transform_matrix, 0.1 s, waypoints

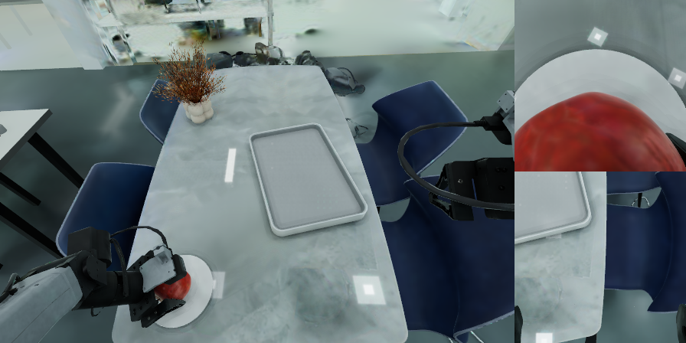R 274 -270 319, 48 1 -88, 1 -100 -1, 98. L 218 227 50, 28 -49 -83, -88 -48 -1, 81. Camera 71 7 616, 64 7 -77, 4 -100 -5
right matrix: 0.879 0.012 0.476 0.274 0.008 -1.000 0.011 -0.270 0.476 -0.005 -0.879 0.319; gripper: 0.098
left matrix: 0.390 -0.878 0.278 0.218 -0.729 -0.479 -0.488 0.227 0.562 -0.012 -0.827 0.050; gripper: 0.081

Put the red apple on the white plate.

right matrix: 0.879 0.012 0.477 0.274 0.008 -1.000 0.011 -0.270 0.477 -0.006 -0.879 0.319
left matrix: 0.405 -0.875 0.265 0.217 -0.720 -0.484 -0.497 0.225 0.563 0.011 -0.826 0.043; gripper: 0.075
